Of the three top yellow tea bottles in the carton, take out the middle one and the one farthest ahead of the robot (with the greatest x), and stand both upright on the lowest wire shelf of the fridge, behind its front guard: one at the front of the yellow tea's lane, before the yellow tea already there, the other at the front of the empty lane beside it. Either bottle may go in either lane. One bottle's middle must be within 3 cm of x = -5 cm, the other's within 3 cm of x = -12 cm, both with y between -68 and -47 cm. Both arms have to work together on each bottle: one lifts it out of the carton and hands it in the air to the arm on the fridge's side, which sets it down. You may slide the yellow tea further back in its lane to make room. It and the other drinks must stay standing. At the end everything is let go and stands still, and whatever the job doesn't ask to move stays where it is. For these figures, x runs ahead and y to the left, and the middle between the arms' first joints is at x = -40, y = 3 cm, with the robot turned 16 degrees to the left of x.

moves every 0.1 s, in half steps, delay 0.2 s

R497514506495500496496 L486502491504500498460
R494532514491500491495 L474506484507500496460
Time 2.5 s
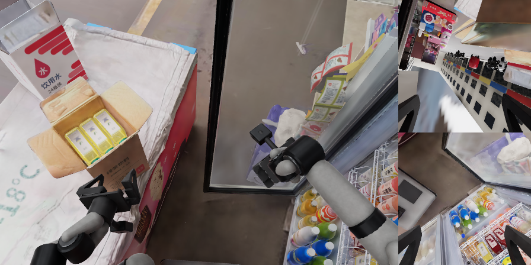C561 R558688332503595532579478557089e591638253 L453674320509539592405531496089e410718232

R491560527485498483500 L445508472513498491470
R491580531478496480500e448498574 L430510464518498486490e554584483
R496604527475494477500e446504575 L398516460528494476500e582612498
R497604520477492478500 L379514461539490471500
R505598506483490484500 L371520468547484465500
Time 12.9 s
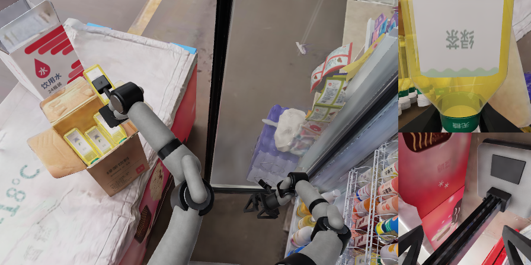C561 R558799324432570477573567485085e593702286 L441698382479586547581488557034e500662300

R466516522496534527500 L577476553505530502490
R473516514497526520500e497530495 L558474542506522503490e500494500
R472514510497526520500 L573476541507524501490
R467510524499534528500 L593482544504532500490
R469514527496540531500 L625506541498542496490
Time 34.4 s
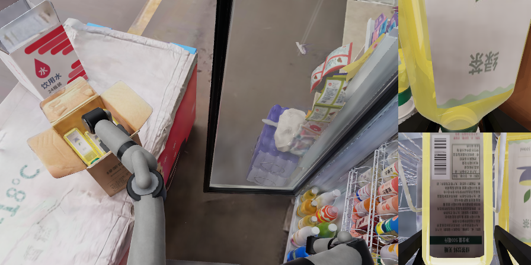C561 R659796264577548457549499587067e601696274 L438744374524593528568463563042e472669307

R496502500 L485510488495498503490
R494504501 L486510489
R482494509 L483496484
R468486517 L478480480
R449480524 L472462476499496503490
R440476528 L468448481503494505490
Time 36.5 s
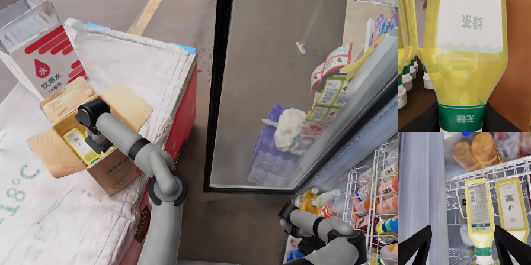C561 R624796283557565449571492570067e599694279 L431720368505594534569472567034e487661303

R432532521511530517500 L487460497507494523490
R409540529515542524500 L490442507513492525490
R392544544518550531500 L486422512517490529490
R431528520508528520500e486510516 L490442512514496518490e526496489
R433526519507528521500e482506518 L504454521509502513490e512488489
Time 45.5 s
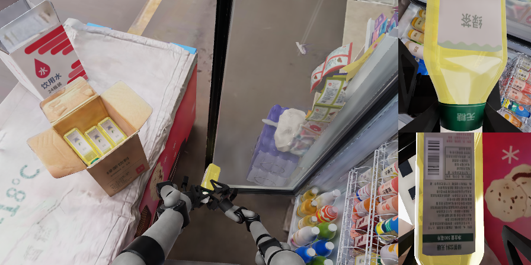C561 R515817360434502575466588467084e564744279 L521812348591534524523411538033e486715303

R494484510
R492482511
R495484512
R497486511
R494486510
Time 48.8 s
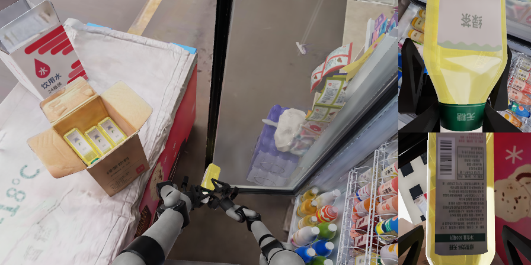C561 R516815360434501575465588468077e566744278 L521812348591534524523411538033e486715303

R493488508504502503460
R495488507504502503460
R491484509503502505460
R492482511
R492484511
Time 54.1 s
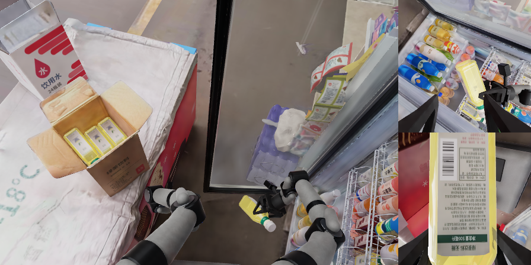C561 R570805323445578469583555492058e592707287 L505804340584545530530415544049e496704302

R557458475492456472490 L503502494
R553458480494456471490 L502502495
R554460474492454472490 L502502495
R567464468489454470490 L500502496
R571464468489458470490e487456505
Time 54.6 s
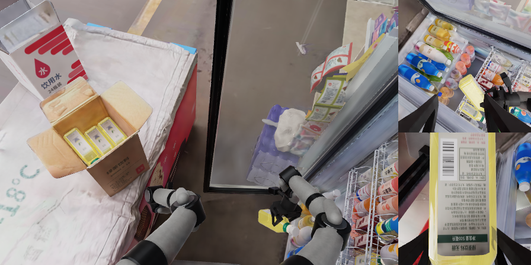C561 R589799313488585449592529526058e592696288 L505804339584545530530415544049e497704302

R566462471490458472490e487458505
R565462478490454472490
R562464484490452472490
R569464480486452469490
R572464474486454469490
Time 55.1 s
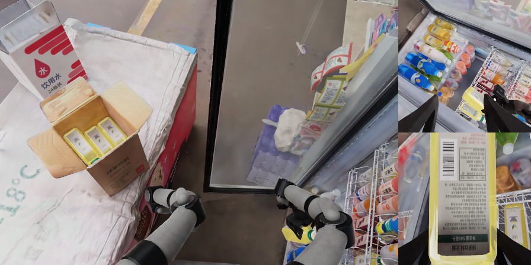C561 R611792302533575443581508559058e591688288 L505804339584545530530415544049e497704302

R571464477486454469490
R570464479485456472490e491488500
R562466481486462473490e492492502
R546472490489468479490
R529480494493476486490
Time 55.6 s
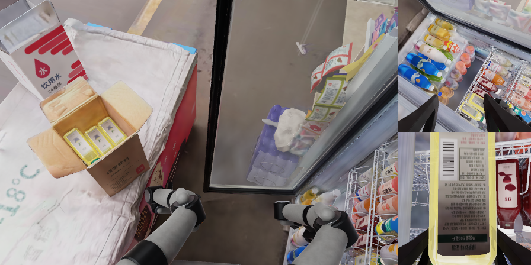C561 R631784294572553456551500586058e590685287 L505804339584545530530415544049e497704302

R519484497494482489490
R508488498496492493490
R502492499
R497494499
R497494499
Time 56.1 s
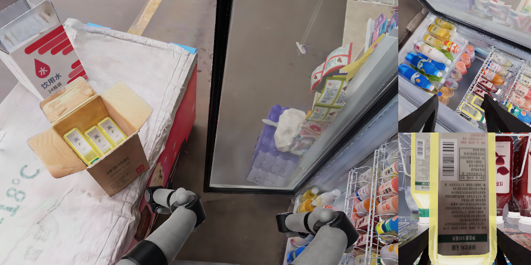C561 R637782292583544466538501593058e590685286 L505804339584545530530415544049e497704302

R497494499
R497494499
R497494499
R498496501
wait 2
R501496497
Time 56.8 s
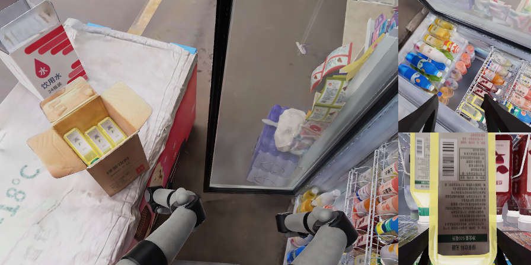C561 R637781293583544466537501593058e589686287 L505804339584545530530415544049e497704302

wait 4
R514504493496500493490
R528508485494498488490
R546516476490498476490
R551522472487500471490
R548524471485500472490
R539528475488500477490
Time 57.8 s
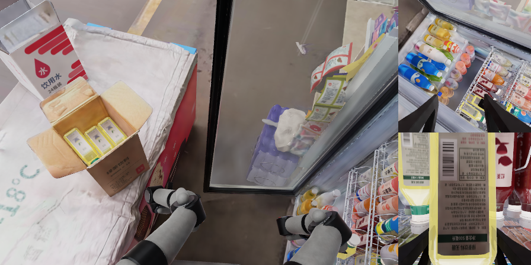C561 R644782290589531466536500593058e588692288 L505804339584545530530415544049e497704302

R531532486494500485490
R525536487495500491490
R519540485498502501490
R519538485501502506490
R522518486505502513490e536488479
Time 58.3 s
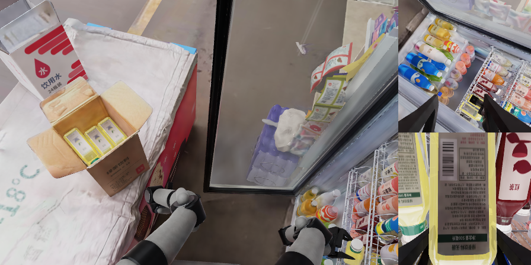C561 R652789287592516465535501594058e584708287 L505804339584545530530415544049e497704302

R527500491508498516490e552458475
R531488486509502518490
R529492487508502520490
R527496491510502520490
R527500491510502520490
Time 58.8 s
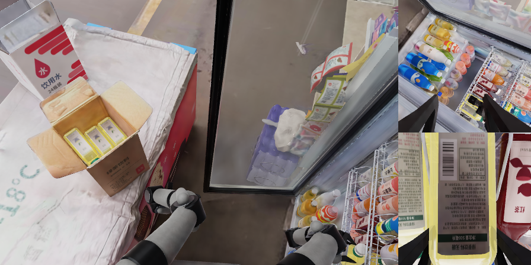C561 R655794284589531466535502594058e591704283 L505804339584545530530415544049e497704302

R521504489509502518490
R520504487507502514490
R514502493505502509490
R509500495e511496487
R505498497e509500491
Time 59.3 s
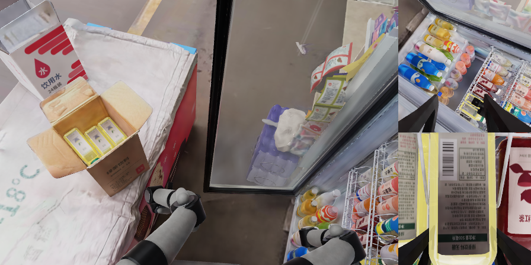C561 R659795283583546469535502594058e598696278 L505804339584545530530415544049e497704302

R505498493
R503500489
R503500489
R502500490
R504500491
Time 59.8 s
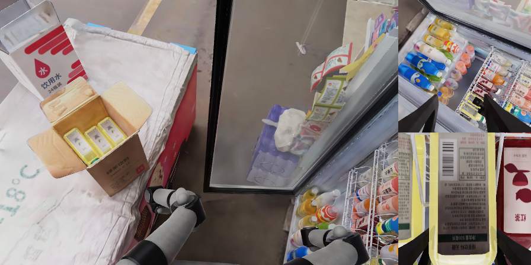C561 R660795284582548470534500594058e599695277 L505804339584545530530415544049e497704302

R504500491
R504500491
R504500491
R504500491
R504500491
R504500491499502498514
R503500494499502498511
R503500496499502498510
hold
R496506500
R496508500
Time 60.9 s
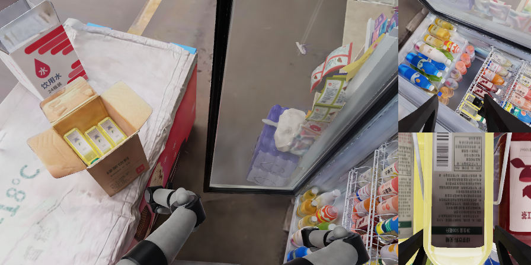C561 R661794283583546468536500593067e599695277 L505804339584545530530415544049e497704302

R496508502
R496508500
R485500506
R473494509
R455488517
R445486519
R430484525
R418484529499498507500
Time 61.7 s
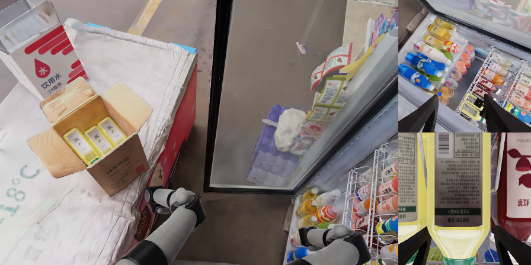C561 R657790284583545468536499593067e599693278 L505804339584545530530415544049e497704302

R407484534499500507500
R401486540501502506500
R403490557503508510500
R409494567504514516500
R428496573506516515500
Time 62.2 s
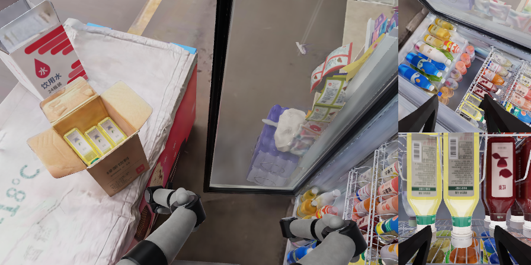C561 R639784291582546466538500592067e594687283 L505804339584545530530415544049e497704302

R443498572507516514500
R458506549505512513500
R468508534501508511500
R481508515499504507500
R485508506
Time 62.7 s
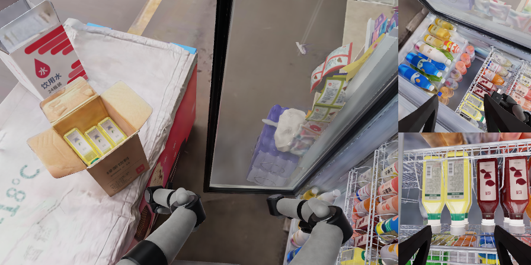C561 R626781306573555459550499587067e587684289 L505804339584545530530415544049e497704302

R488510499
R489510501
R489510501
R489510501
R488510499
R489510501
R489510501
R488510502
R489510501
R488510499
R489510501
R489510501
R489510501
R488510499
R489510501
R491506500
R491506500
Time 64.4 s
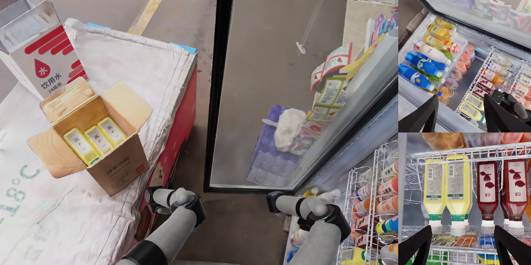C561 R625781307571556458551499586067e585684290 L505804339584545530530415544049e497704302

R491506500
R492506502
R491506500
R493506499
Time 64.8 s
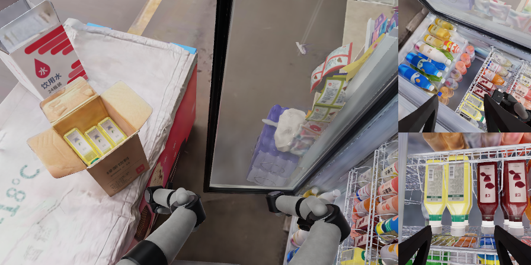C561 R624782307571556458551500586067e585684290 L505804339584545530530415544049e497704302

done
